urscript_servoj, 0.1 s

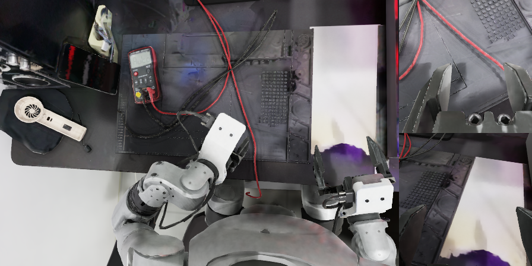R joints 53 -18 14 -46 7 2 2, 180 -139 115, 95 17 -25, 19 -98 2, 84. L joints -10 40 -19 -51 -105 69 73, 205 59 89, 60 -33 -73, -48 -88 1, 49. Camera 151 4 708, 9 20 -98, 2 -98 -20
servoj([0.9332, -0.3161, 0.2399, -0.7978, 0.1181, 0.0287, 0.0392]) # right
rq_move(0) # right
servoj([-0.1749, 0.6915, -0.3353, -0.8893, -1.8352, 1.2113, 1.2827]) # left
rq_move(108) # left

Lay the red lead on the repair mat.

servoj([-0.2288, 0.6073, -0.4480, -0.8007, -1.8423, 1.1560, 1.4319]) # left
rq_move(70) # left
